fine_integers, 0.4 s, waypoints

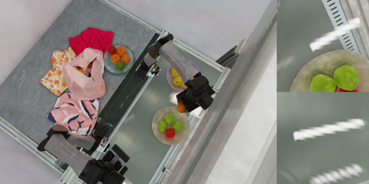R 193 -353 202, 25 -5 -97, 96 -10 26, 74. L 325 144 190, 23 -8 -97, 87 -44 24, 58. Camera 170 -58 1053, -10 16 -98, 84 55 0
19310,-35250,20157,21777,19463,2282,7400,32548,14377,18969,25013,15473,2208,5786

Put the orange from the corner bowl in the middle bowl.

19309,-35253,20158,21776,19460,2279,7396,32321,7454,20120,23762,17987,1132,5051
